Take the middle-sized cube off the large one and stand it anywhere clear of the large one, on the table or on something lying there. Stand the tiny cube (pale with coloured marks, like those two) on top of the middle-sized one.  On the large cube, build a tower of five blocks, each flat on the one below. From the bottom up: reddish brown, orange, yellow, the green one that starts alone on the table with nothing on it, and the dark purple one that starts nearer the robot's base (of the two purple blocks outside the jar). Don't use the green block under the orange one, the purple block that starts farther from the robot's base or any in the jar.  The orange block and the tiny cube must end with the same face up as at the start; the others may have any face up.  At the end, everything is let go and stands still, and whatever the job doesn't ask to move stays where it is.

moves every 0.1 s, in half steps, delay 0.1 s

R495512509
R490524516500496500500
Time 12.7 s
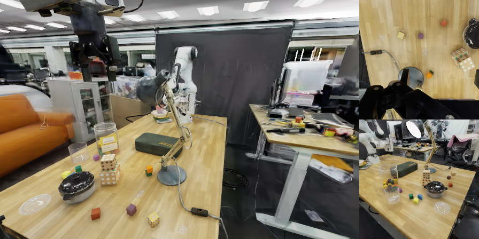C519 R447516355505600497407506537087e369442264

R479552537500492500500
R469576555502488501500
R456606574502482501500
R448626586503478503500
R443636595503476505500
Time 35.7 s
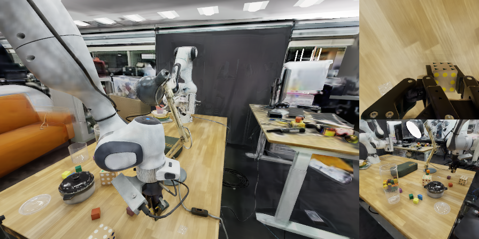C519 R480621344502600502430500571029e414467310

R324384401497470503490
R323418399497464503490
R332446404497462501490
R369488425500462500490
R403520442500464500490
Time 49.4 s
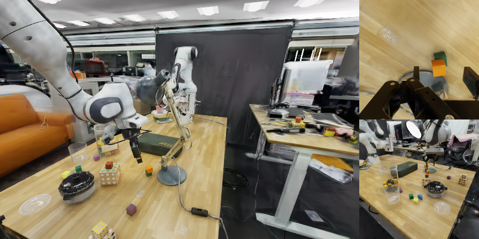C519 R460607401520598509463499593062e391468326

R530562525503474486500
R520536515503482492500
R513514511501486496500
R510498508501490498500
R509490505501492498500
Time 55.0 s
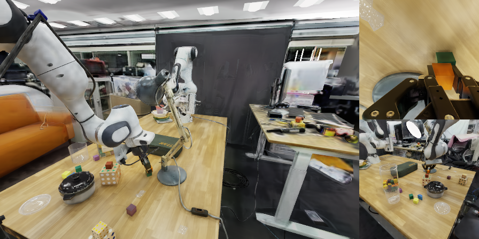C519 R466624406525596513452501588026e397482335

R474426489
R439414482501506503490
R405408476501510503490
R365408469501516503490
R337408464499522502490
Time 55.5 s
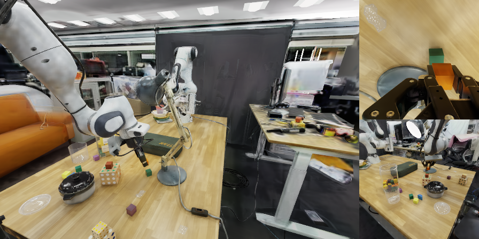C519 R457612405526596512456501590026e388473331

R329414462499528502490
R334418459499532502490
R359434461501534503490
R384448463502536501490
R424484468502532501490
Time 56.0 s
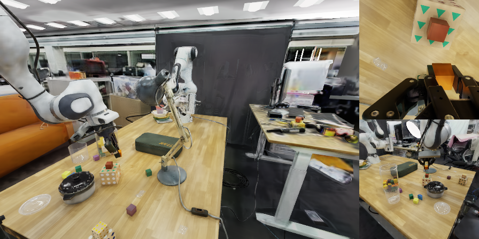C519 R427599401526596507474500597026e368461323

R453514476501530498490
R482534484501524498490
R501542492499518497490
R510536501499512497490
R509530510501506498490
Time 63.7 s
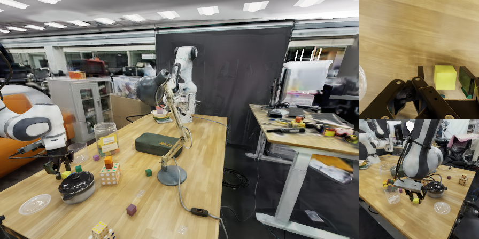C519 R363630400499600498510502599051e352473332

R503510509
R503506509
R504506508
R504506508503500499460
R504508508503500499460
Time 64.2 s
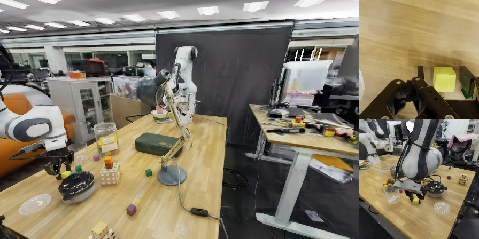C519 R363631400499600498510502599048e352474333

R504506506503500499460
R503506505503500499461
R501504503501500498471
R500504500500500500473
R500504500500500500473
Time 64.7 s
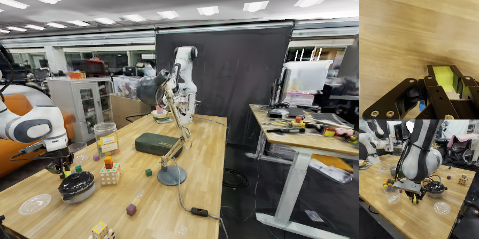C519 R363631401500600500510500600026e352474333

R500502500500500500473
R500488500
R500474500
R500456500
R501440498
R506412494498494499490
R510388489498490499490
R533368477496472499490
R553356467496458501490
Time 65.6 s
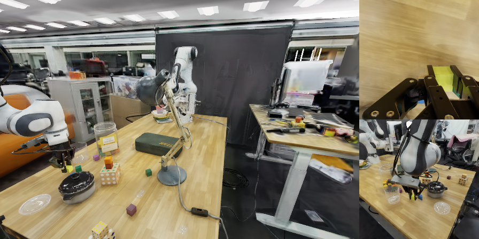C519 R365621405501600502505498600026e354469329

R588364458496440501490
R616376450495426503490
R638396447493412502490
R651410445493402502490
R651420447496394501490
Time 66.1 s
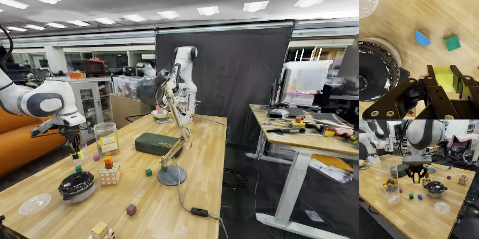C519 R387603403501600502459499591026e365458319

R646426450496388501490
R629432455496386501490
R615436458496386501490
R596450467496392501490
R582464475496396501490
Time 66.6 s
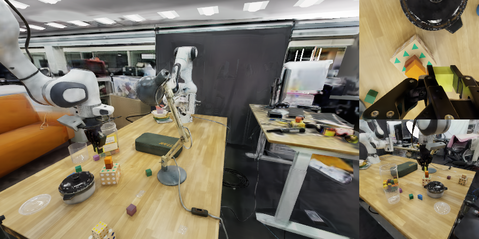C519 R415594398500600502410499543026e377455314

R553494480496408501490
R531520483496420501490
R511534487494440500490
R501540492494454498490
R501530498497472497490
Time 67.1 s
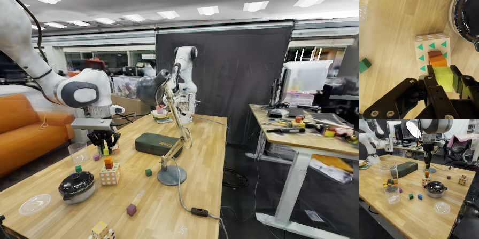C519 R422597395498600500400498497026e382455314

R502518501499484497490
R504506499499492497490
R507498498
R507494498
R505494497
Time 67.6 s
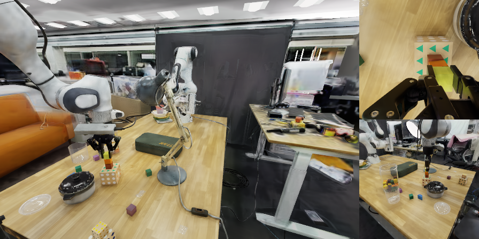C519 R422600396499600500400498491026e383457317

R505494497
R505494497
R505494497
R503494497
R501494496
R499494497
R499494497
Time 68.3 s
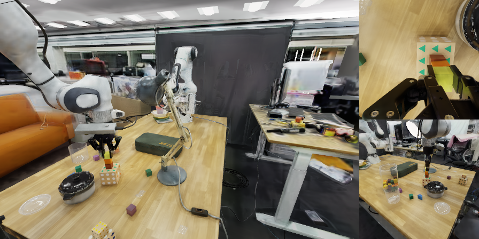C519 R422600395499600499401499489026e383457317

R499494497
R499494497
R497496497
R497496497
R497498497
R497500495
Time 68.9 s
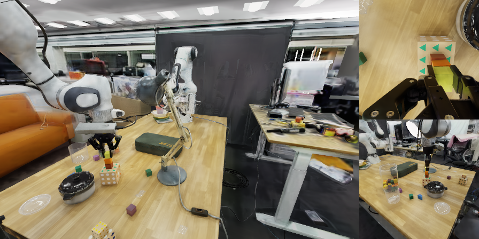C519 R423599396500600500401500490026e383457317

R497500495
R496500494
R493502496500488500490
R491504497500474500490
R492504497500476500490
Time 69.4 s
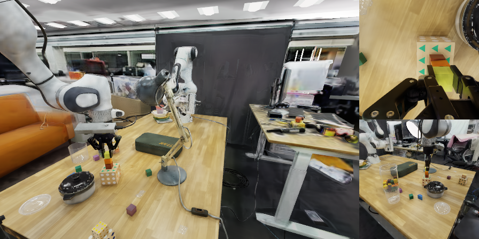C519 R422600395500600499401500487026e383457316

R496506499500482500490
R503504499502488501490
R504504499502492501490
R504502499502494501490
R504502501502494501490
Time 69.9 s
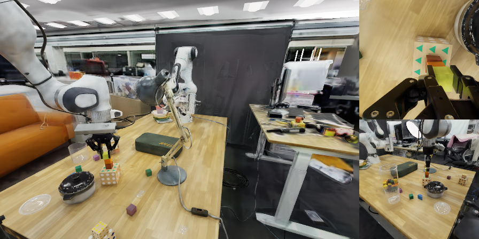C519 R421600395500600499402500482026e383457316

R503502503502494501490
R503502503502494501490
R503502503
hold
hold
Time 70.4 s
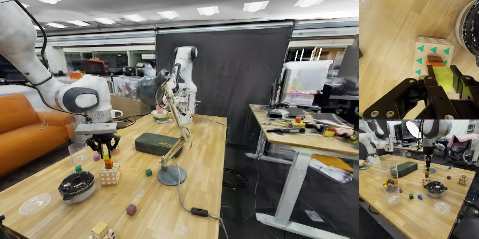C519 R422600395500600499402500479026e383457316

hold
hold
hold
hold
hold
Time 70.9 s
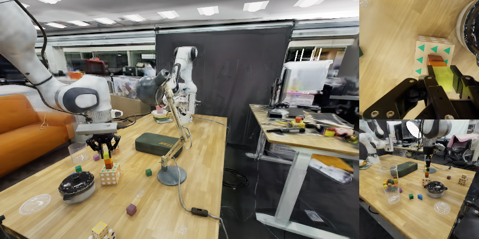C519 R421600395500600500402500479026e383457316

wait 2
R501504503
R503506503
R503506503
R503508503
R503508503500500500536
R503506503500500500536
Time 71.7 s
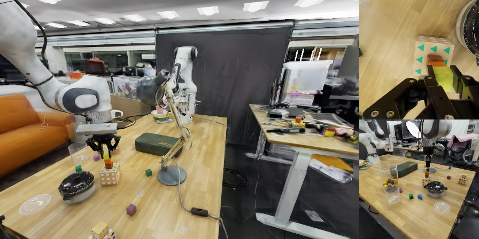C519 R421600395499600500402499479026e383457316

R503506503500500500536
R503504503500500500528
R503488503500500500519
R503470503500500500509
R501442504
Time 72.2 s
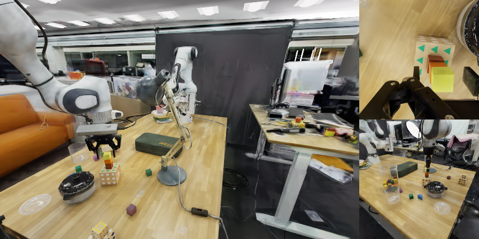C519 R422601395500600500402500479062e383457316

R499416502
R473414504497498501500
R451422507496496499500
R406454517496490499500
R368484528494486498500
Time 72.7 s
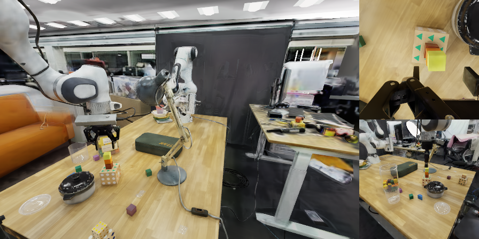C519 R417590399498600502403499476062e381454312

R344516532495478496500
R335538533495474496500
R345564535496468494500
R358584539497466495500
R384606539498466493500
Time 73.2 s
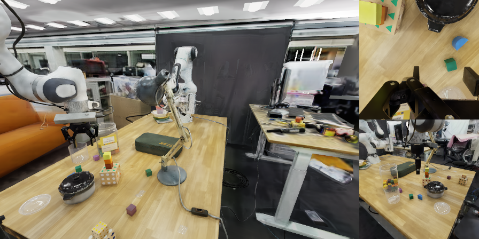C519 R385596406497600501409498458062e375456317

R404618540498466493500
R442618533497468495500
R470612528499468496500
R495590521499474496500
R506568519499478496500
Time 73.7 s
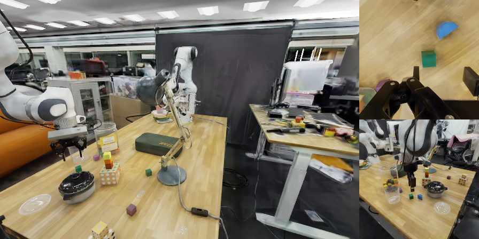C519 R371616409498600500419498441062e371466328

R509538516499486496500
R508516515501492496500
R506502513501494496500
R505498510
R504498508
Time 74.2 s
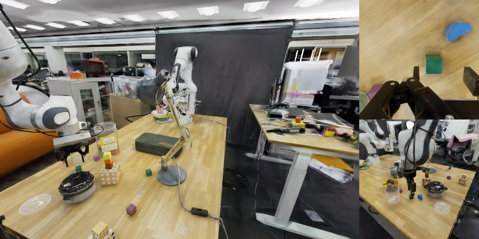C519 R372621411498600500422499437062e372470333

R504498506
R505500504
R503500503
hold
hold
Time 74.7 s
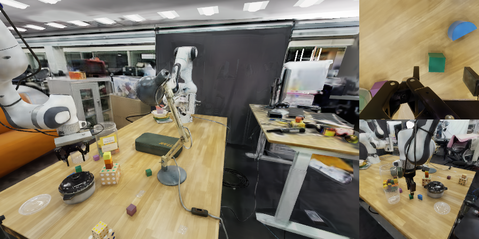C519 R373621412499600501424500435062e372470333

hold
hold
hold
hold
hold
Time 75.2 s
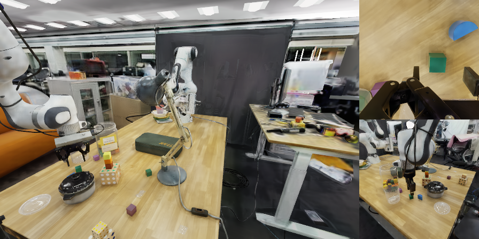C519 R373621412499600501423500436062e372471333

R499516497
R501532498
R501546498
R501554503
R502550507
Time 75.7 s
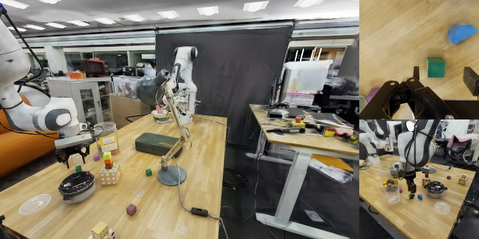C519 R373626410499600498423499436062e372473335

R501540509
R501528511
R501516511
R501508511
R501504509
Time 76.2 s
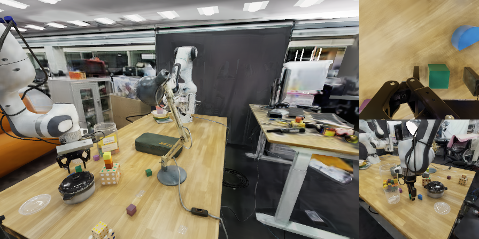C519 R373631410499600498423498436062e372477338

R501504509
R502502507
R500504506504500501460
R500504506504500501460
R500504506504500501460
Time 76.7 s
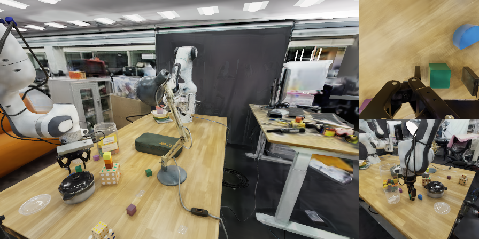C519 R372631411499600498423498436049e372477338

R501502504504500501460
R501502503502498501460
R500500500502498501470
R500500500500498500474
R501500498500498500474
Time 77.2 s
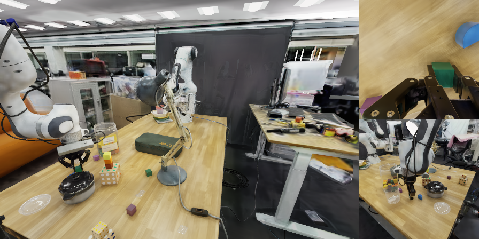C519 R373632412499600500423499437025e373477337

R501500498500498500474
R501484498
R501466498
R503432497
R508398494
R534360482498504499490
R556334464496508499490
R589330448496516501490
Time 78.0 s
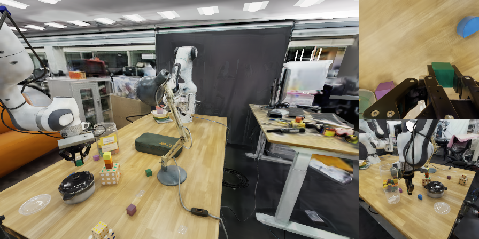C519 R376619415499600502422501438025e374470332

R613336434496522501490
R633354424496528501490
R639370420496532501490
R634392421497534503490
R627408424496536505490
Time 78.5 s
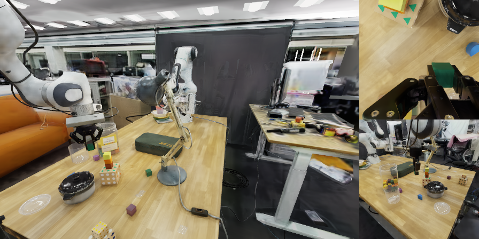C519 R402594407502600502412502452025e380457317

R607432433498536506490
R591450442498534506490
R557488456498532506490
R530518466498530506490
R504534476498526506490
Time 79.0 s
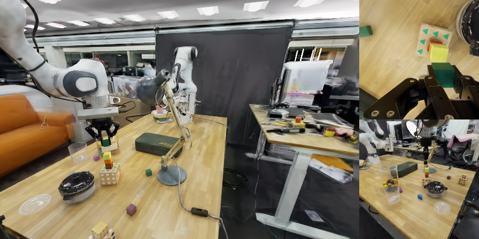C519 R422587399501600501405502470025e384453310

R492542487498522506490
R489536496501516504490
R490526499501512503490
R491514501501508503490
R489506501501508503490
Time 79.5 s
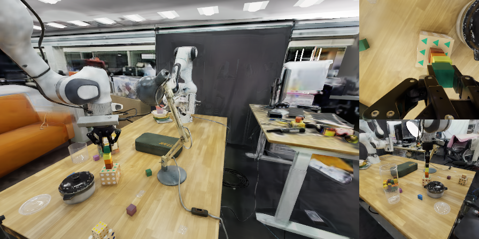C519 R422594397501600500403501476025e385455312

R489500501501506503490
R489498501501506503490
R489496501501506503490
R489496501501506503490
R491496501501506503490
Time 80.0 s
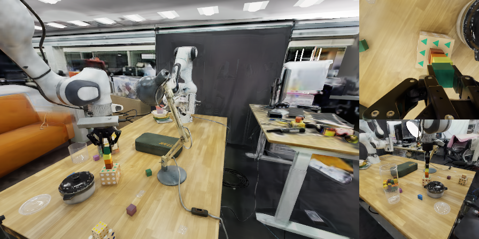C519 R422594397500600500403500477025e385455313

R494496500
R496496499
R499496496
R501498496
R501498496
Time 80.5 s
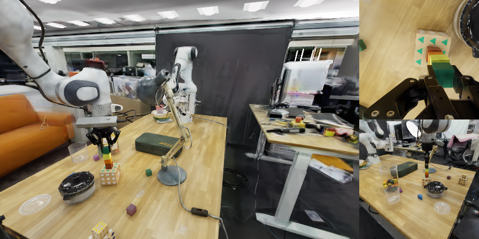C519 R421594397499600500402499479025e384455313

R501498496
R499496497
R499496497
R498496499
hold
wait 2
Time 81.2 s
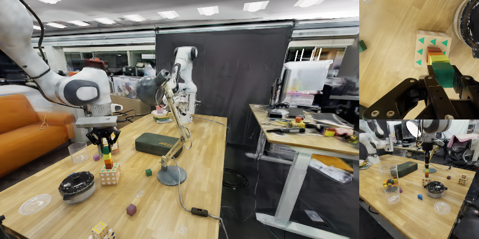C519 R421594397499600501402499480025e384455313

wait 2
R501506498
R501512498
R501512498
R502510501
R503510503500498500536
R503508505500498500536
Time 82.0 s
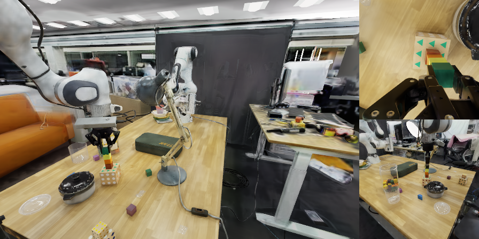C519 R421594396499600500402499480025e384455313

R503508505500498500536
R503508505500498500528
R503490503500498500519
R503470503500498500510
R505442504
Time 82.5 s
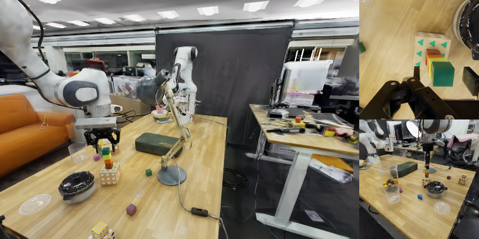C519 R421594397499600500402499480062e384454312

R504416499
R522422473498502499500
R540436450498504499500
R570478410496514501500
R592512377496522501500
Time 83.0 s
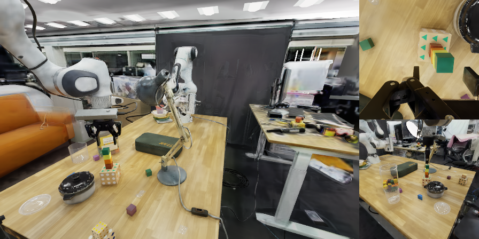C519 R426585395500600503401500483062e384452307

R605546356496534501500
R610562355498542499500
R603578362500550500500
R598592371500554500500
R591604385499556502500
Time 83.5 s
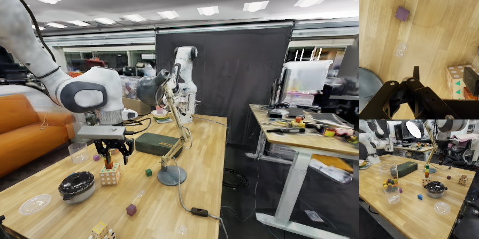C519 R447596369500600501401500510062e391452305

R587612396497556501500
R567612427498552499500
R548610453498546499500
R525592481498536499500
R511574504500528500500
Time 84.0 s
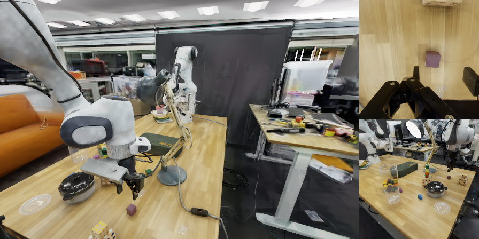C519 R459616352500600500408500540062e400459311

R505546516502518501500
R504524520501512503500
R505508516501508503500
R506500515501506503500
R504500512501506503500
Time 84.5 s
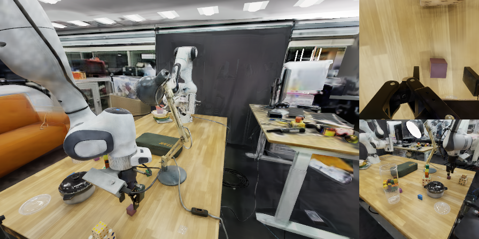C519 R459621353501600500411501546062e403464316

R501500509
R500502506
R499502504
R497502501
hold
